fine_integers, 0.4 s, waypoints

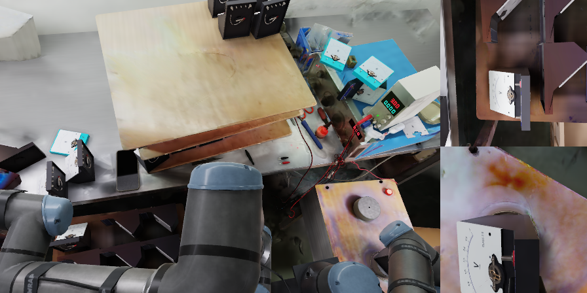R 11 -418 38, 1 -3 -100, -42 91 -3, 16. L 300 648 142, 4 0 -100, -100 0 -4, 87. Camera 53 278 1027, 43 -16 -89, -19 -98 9
1072,-41786,3823,-6800,30580,-477,1611,29977,64770,14197,-21962,22014,-400,8703

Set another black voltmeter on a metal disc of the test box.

1069,-41788,3823,-6796,30582,-474,4544,29980,64766,14168,-21968,22015,-414,8757
